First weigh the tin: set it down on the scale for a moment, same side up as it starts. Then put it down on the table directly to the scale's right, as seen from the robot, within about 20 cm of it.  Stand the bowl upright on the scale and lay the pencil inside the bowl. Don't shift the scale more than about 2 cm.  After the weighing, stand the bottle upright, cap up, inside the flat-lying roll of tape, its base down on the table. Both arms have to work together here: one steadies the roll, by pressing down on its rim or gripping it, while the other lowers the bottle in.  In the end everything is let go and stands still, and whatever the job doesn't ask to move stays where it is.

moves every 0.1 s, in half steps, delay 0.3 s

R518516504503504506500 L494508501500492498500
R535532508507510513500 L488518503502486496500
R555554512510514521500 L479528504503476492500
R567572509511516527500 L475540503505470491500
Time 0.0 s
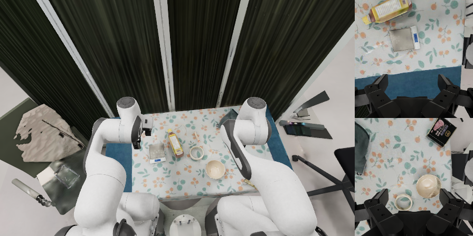C558 R573741360500600499499499400085e570656242 L447743363498600499500499400085e446656246

R567578509511516529500 L476548501503468488500
R564582503511518529500 L474552501503466488500
R561584499513518530500 L474554501504464486500
R553578496513516528500 L475552503503466488500
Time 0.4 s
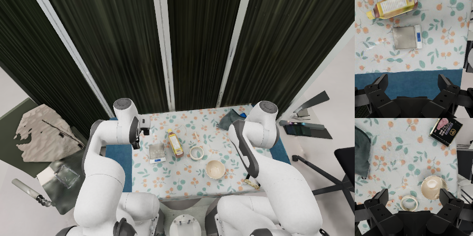C558 R581746361492600504492503400085e572655243 L444745364500600501509501400085e447656246

R550580483513518528500 L475552503504464486500
R549582475513518530500 L477552504504464486500
R543576473513516528500 L479548504503466488500
R542576462513518528500 L482544502503472490500
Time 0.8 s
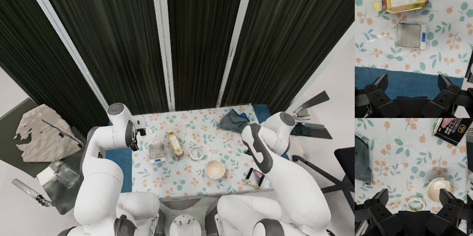C558 R590756361478597511482507402085e574654245 L440751364505600504524502403085e448655247

R539576456513518528500 L486540502503476492500
R533572453513518526500 L488534501501478492500
R530572445513518524500 L492528501501482494500
R527572437513518524500 L492524501501486494500
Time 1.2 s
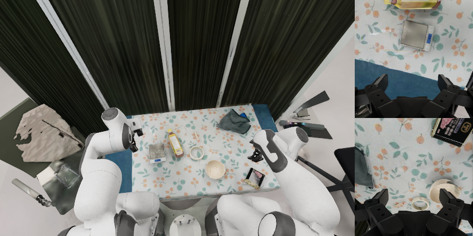C558 R597765357465592519471509405085e578654246 L437756365509599507538503408085e448654248

R524572432513518524500 L494522501501488494500
R522572428513518526500 L496520500500490496500
R520570430511518523500 L498518500498492496500
R519564436510516519500 L500516498498494498500
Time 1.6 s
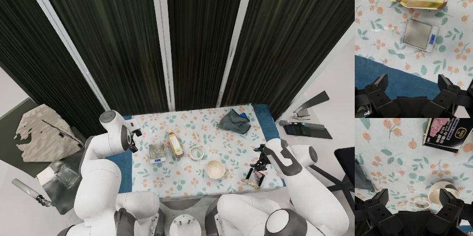C558 R602774349456585529461511408085e580655246 L435758365510599509544503410085e448654249

R514554447506512515500e518488538 L500514500
R511546455505510513500e517486544 L500514500
R508540463503506510500 L500514500
R506536464501504510500 L500512500
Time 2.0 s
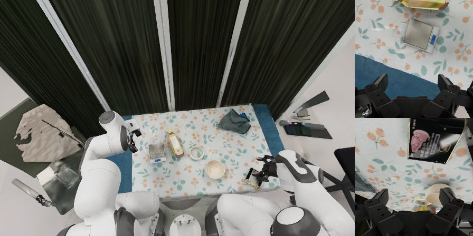C558 R605782340448576539452511413085e583655245 L435759365511599509546503411085e448654250

R504530468501502508500 L500510500
R501524474501502508500 L500504500
R498518482501500508500
R498516484501500508500
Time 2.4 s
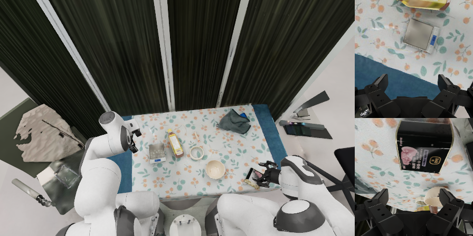C558 R607787335447573544447511416085e585654248 L435760365511599509547502412085e448654250

R500516484501498508500
R502516482501498508500e517488548
R502514486499498506500
R501512488
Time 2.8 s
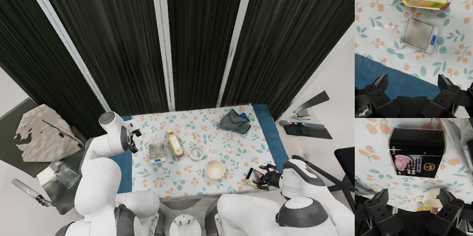C558 R607789332447571546444511418085e586654250 L435761365511599508548502412085e448653251

R499508492
R497506494
R496504496
R496504496
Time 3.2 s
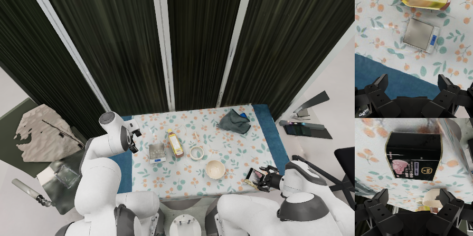C558 R608790331446570547443511418085e587653252 L435761365511599508548502412085e448653251

R498504496
R500504496
R500502496
hold
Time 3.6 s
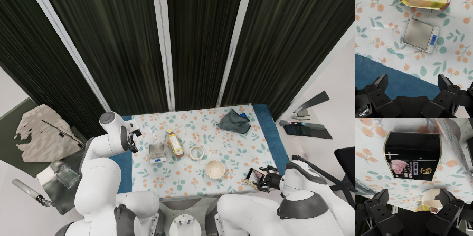C558 R608790331445570546444510418085e588653254 L435761365511599508548502412085e448653251

hold
hold
hold
R498518502
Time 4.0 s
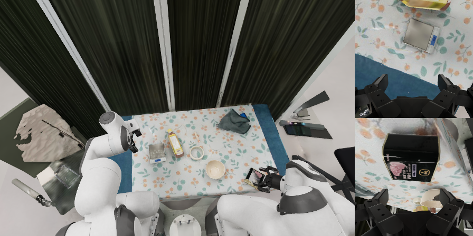C558 R608791330444570545445509417085e588652256 L435760365511599509548502412085e449653251

R498536502
R498538500
R502544496496496498500
R509546495492496495500e518488631
R509538495494496495500e508490614
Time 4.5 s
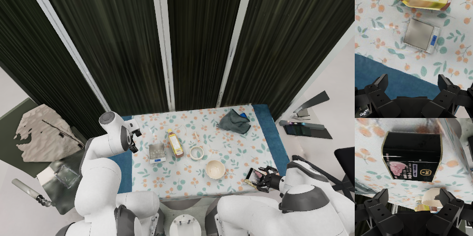C558 R607792331443567548444510418085e590652258 L435760365511599509548502412085e449653251

R509526493492496495500
R509516495492496497500
R506508501
R506504505
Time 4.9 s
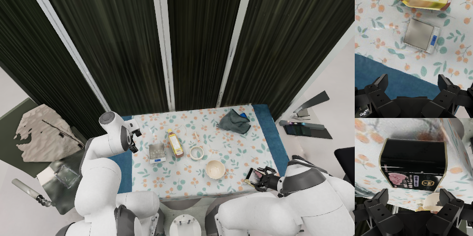C558 R607797332444567548444511418085e594651270 L435760365511599509548502412085e449653251

R503504506
R503502506
R501504506e513504493
R499506508
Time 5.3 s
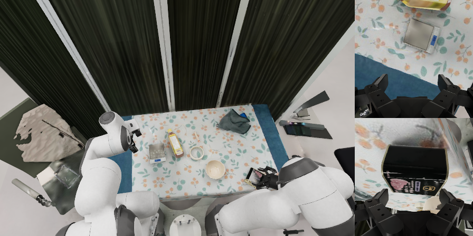C558 R609799332444569546445510417085e594651277 L435760365511599509548502412085e449653251

R499510508496500504500
R497512508493500505500
R497516510487502509500
R497518510481502512500
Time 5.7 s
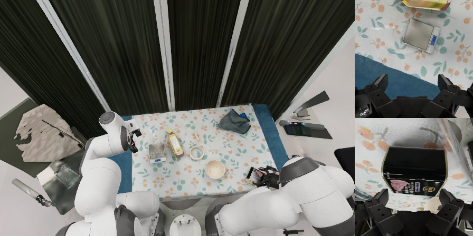C558 R610799333444569545445510417085e595651277 L435760365511599509548502412085e449653251

R495516509485504510500
R495514509489504507500
R493512509493504505500
R491512505494504503500
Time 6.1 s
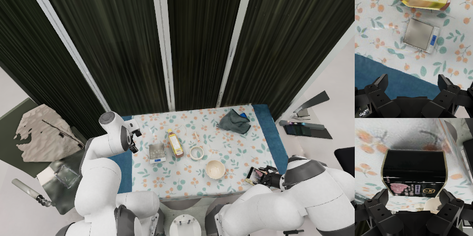C558 R611800333441569541446505416085e599653275 L435760365511599509548502412085e449653251

R491510505496502502500
R492510503
R492510503
R492508503
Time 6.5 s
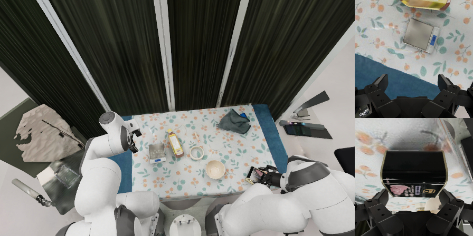C558 R611800334440569540446502416085e601654274 L435760365511599509548502412085e449653251

R492506501
R492504497
R494502495
R497500494
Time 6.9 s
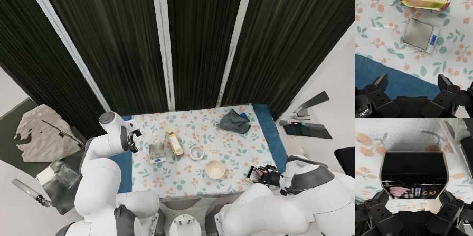C558 R611801335440569540445501416085e603654272 L435760365511599509548502412085e449653251

R499500494
R499500494
R499500494
R499500494
R499500494
R499500494
R499500494
R499500494
R498500496
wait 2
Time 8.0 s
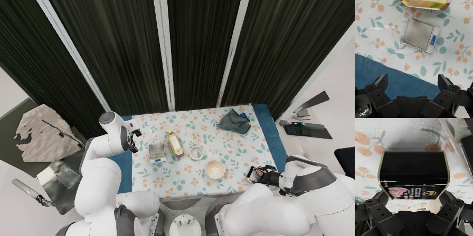C558 R610801335440569540445501416085e604655271 L435760365511599509548502412085e449653251

hold
hold
hold
hold
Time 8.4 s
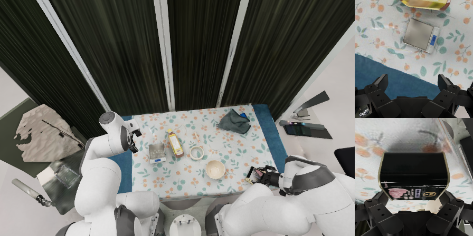C558 R610802334440570539445500416085e603655271 L435760365511599509548502412085e449653251

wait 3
R500498502500500502460
R502498502500502502460
R502498502500502502460
R502498502500502502460
R502498502500502502460
hold
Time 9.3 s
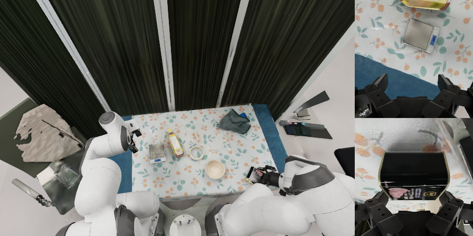C558 R610802334440570539445500416084e603654272 L435760365511599509548502412085e449653251

hold
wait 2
R502472502
R502446504
R481422522500492498490
